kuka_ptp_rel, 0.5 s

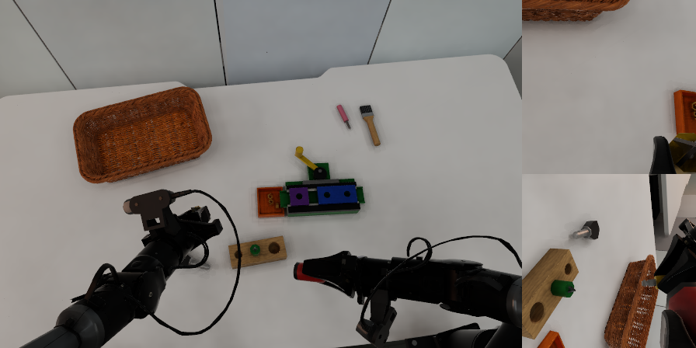R joints 30 81 -12 -46 -42 -66, 158 -62 215, 30 86 -41, 18 37 91, 26. L joints -43 90 -28 -30 -12 -12, 296 118 155, 63 -35 -69, -5 -91 41, 20. Camera 76 34 846, 38 -6 -92, -14 -99 0

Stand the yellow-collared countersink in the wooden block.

R: PTP_REL {A1 0.28, A2 -0.10, A3 0.36, A4 0.65, A5 -0.23, A6 -0.74}
R: GRIP(0.0)
L: PTP_REL {A1 -0.28, A2 16.64, A3 6.33, A4 33.09, A5 -25.63, A6 8.56}
L: GRIP(0.0)
